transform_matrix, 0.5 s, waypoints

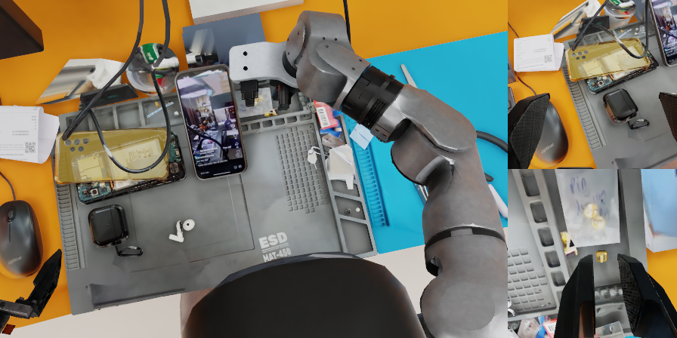R 331 -67 28, 4 22 -97, 98 -19 0, 17. L 162 273 173, 74 -33 -59, -38 -92 4, 82. Camera 104 18 698, 17 -4 -98, -21 -98 0
right matrix: 0.182 0.982 0.039 0.331 0.957 -0.187 0.222 -0.067 0.226 -0.003 -0.974 0.028; gripper: 0.017
left matrix: 0.558 -0.383 0.737 0.162 -0.199 -0.923 -0.329 0.273 0.806 0.037 -0.591 0.173; gripper: 0.082

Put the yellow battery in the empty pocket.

right matrix: 0.187 0.982 0.037 0.330 0.956 -0.191 0.221 -0.068 0.224 -0.006 -0.975 0.017; gripper: 0.018
